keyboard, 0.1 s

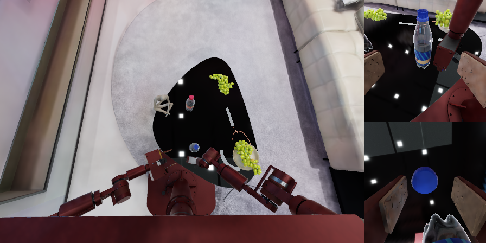R 102 960 -51, -6 100 2, -99 -6 15, 44. L -56 753 -26, 82 48 33, 38 0 -93, 74. Base. Head 0 76. Camera 995, 1 97 24, 100 -1 0

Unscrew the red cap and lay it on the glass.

R> d1 r18 x1
